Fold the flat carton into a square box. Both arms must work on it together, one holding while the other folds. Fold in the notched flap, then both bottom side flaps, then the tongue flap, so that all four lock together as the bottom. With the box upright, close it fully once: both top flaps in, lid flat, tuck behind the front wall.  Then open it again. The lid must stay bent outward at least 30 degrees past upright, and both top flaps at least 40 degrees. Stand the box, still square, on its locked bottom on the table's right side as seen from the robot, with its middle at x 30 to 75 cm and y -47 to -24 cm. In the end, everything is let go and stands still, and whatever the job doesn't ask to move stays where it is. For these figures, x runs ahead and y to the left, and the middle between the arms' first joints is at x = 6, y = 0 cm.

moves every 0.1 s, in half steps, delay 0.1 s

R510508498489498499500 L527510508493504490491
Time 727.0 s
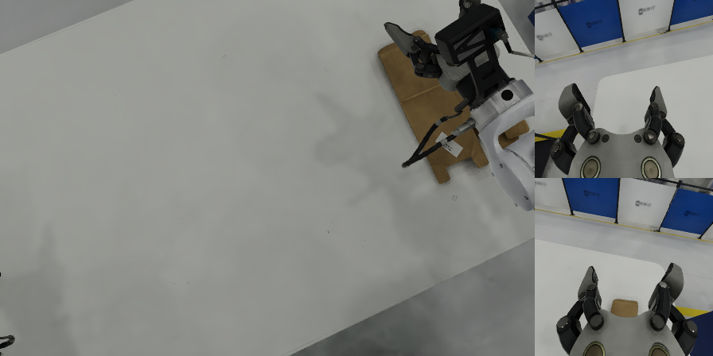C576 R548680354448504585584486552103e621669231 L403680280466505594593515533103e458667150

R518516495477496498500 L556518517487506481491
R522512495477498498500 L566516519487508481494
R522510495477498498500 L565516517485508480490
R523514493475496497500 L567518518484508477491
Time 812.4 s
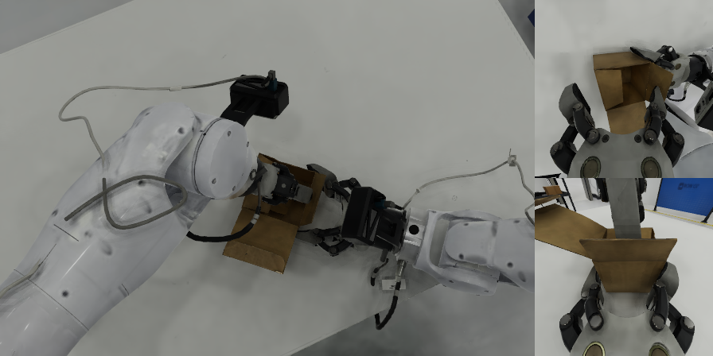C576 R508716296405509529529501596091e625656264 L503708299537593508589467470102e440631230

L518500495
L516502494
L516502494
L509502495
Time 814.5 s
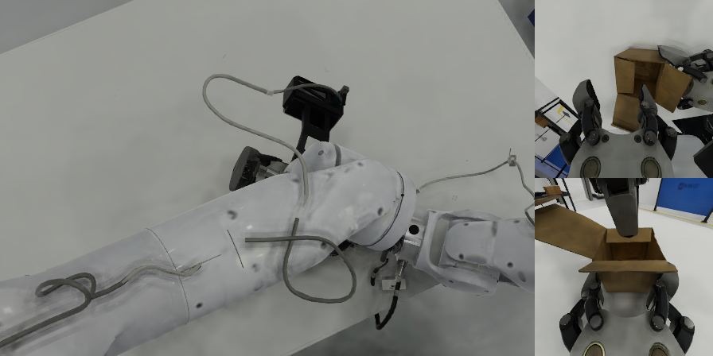C576 R508716296405509529529501596091e625656264 L499700299469591528589538474066e458615244

L507504508513504539495
L504512506509504524500
L500514504503502508500
L492516503
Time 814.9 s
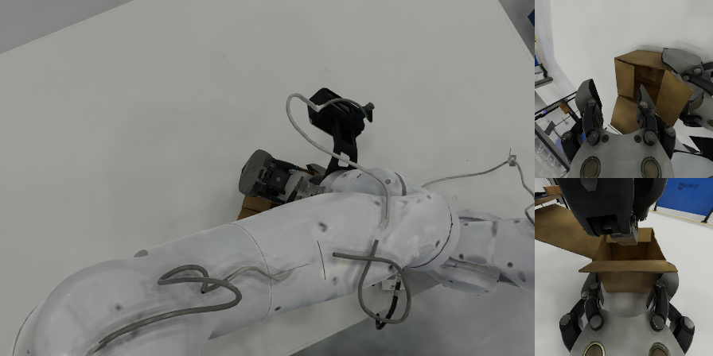C576 R508716296405509529529501596091e625656264 L500702300452581535579557476060e472612247

L492514503
L492514503
L489510504
L487508505e500496500
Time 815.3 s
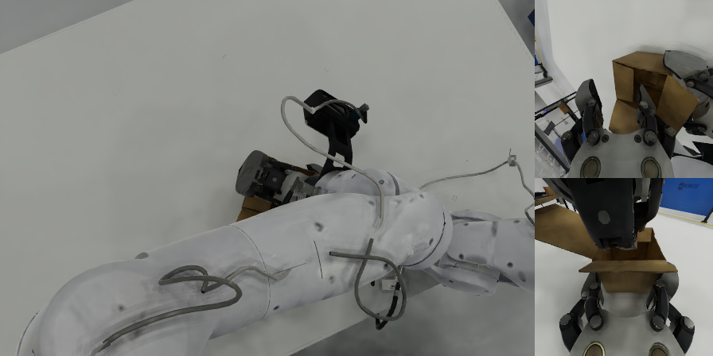C576 R508716296405509529529501596091e625656264 L499705300452581534579557476060e472614247

L488506503e499492502
L491498505
L498498504
hold
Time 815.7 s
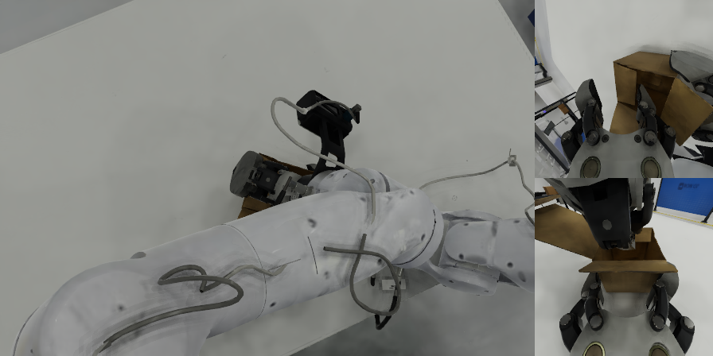C576 R508716296405509529529501596091e625656264 L497706300452581534579557476060e472614247

hold
L499490502
L499482502
L499476502
L497476503
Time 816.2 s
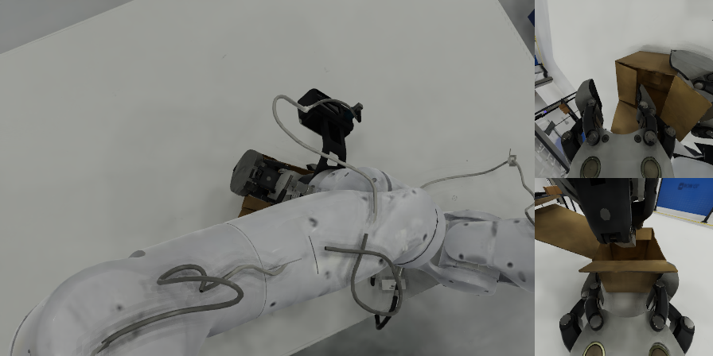C576 R508716296405509529529501596091e625656264 L497704300452581534579557476060e472612247

L494476504
L491476505
L483476508
L474476508
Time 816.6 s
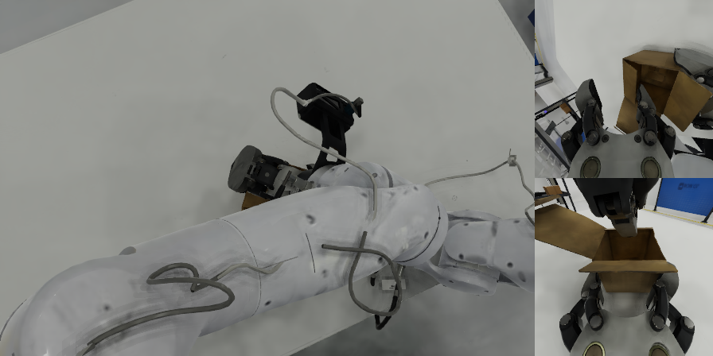C576 R508716296405509529529501596091e625656264 L496700301452581534579557476060e470609247

L459480512
L449484516
L464490512e481480498
L468496512e487484499
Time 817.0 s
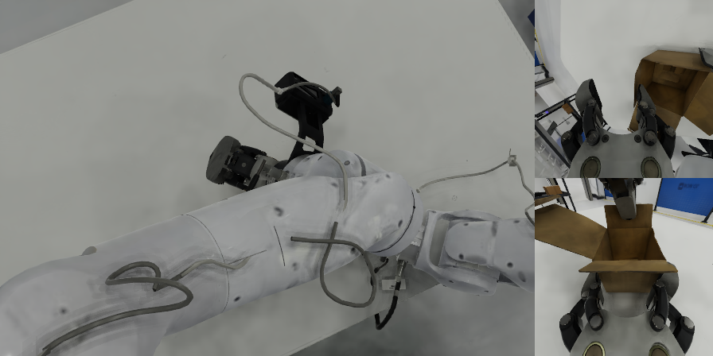C576 R508716296405509529529501596091e625656264 L489697303452581534579557476060e465606247

L467498514
L469500510
L493490501500502485500
L513480495501506470500
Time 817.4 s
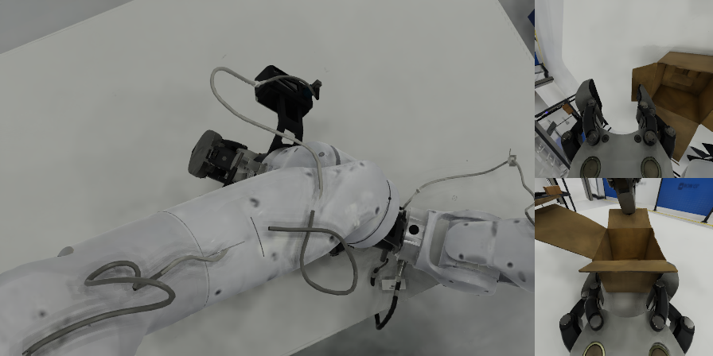C576 R508716296405509529529501596091e625656264 L485697304454582534579555475060e461605246

L516472494500504462500
L511472494500502462500
L503482497500500476500
L495496496499500493500
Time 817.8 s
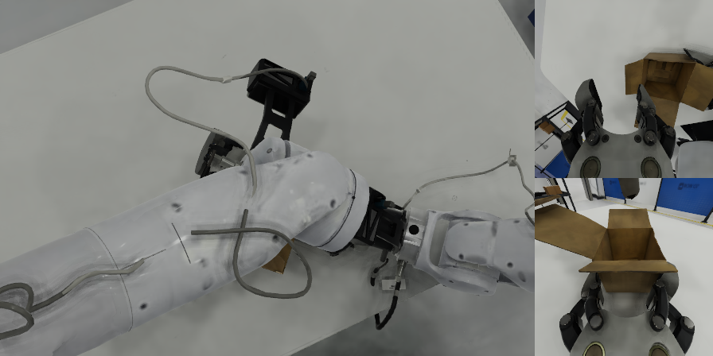C576 R508716296405509529529501596091e625656264 L489692304475590536589536472060e448604241

L499502497
hold
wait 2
L484476491
L466454482
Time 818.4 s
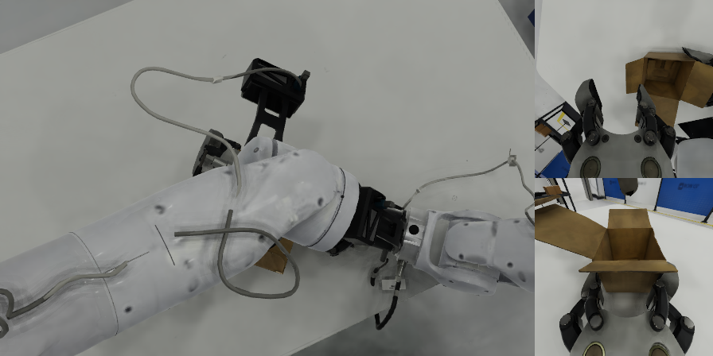C576 R508716296405509529529501596091e626656264 L488692303477591535590534472060e445603240

L455440484
R517490510500504500490 L447450478
R537480519500508500490 L442462469
R546478524500510500490 L439470465
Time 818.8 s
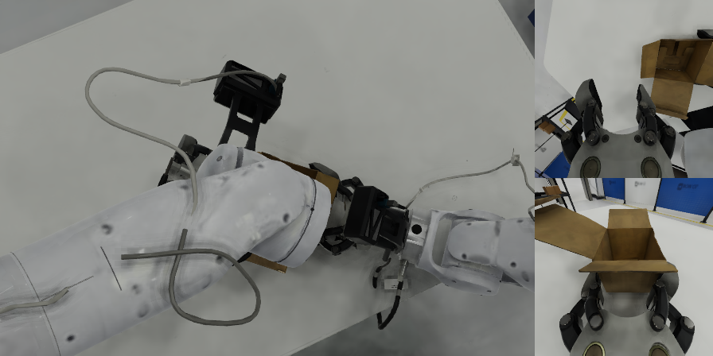C576 R510715297405509530530500595091e627655264 L480683298477591536589534471060e437597234

R549486523500508500490 L435474464
R556494526499510502490 L434474463e443488443
R559500529499512502490 L435476464e446492440
R563502531498512499490 L461484480
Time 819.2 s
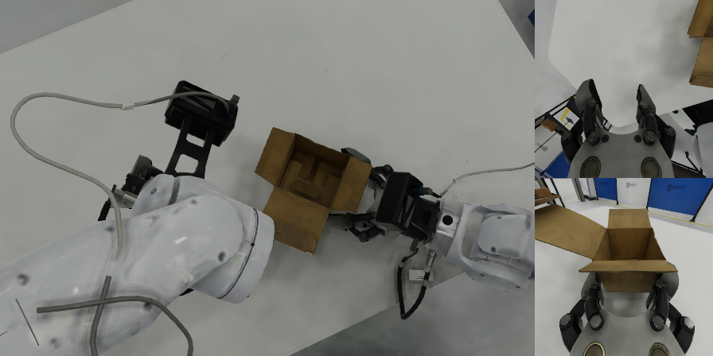C576 R521712302407509536536500593091e633650263 L468679290477591535589534471060e427593225

R568502534498512499490 L485492495
R559500529500510500490
R558502527500510500490
R565502532498512499490
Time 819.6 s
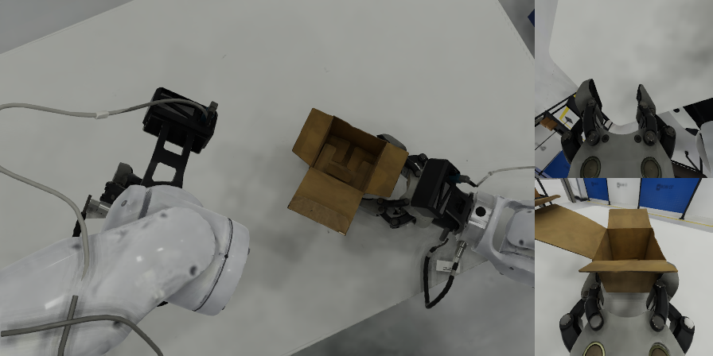C576 R532712307410509543543501590091e638646262 L465678288477591535590534472060e424593221

R561502530498512499490
R559502529500510500490
R565502530500512500490
R563504531498512499490e517486486
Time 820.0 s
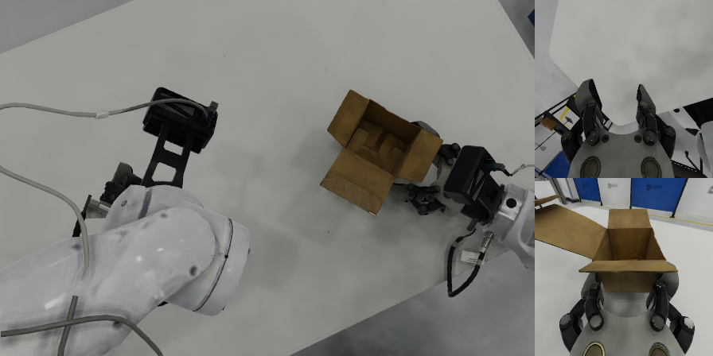C576 R544712313413508549550501587091e641643262 L465677288476590536590534472060e424593221

R562502529498510499490e515488487
R561500530500510500490
R559502529500510500490
R535502519500508500490
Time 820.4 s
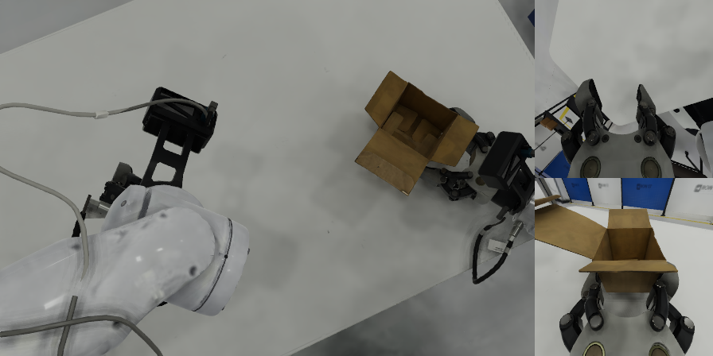C576 R556712319417509555555502583091e644640260 L465677288476590536590534472060e424593221

R530504516498506499490
R528504515500506500490
R532504517
R525504512500504500490
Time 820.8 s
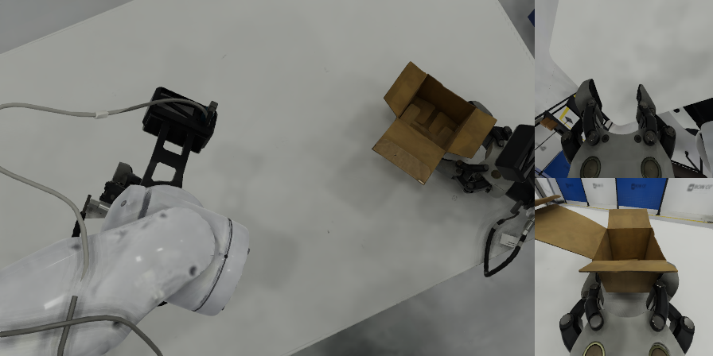C576 R562713322419509558558502581091e644639260 L465677288476590536590534472060e424593221

R522504510500506500490
R518504508
R512508508
R506512505
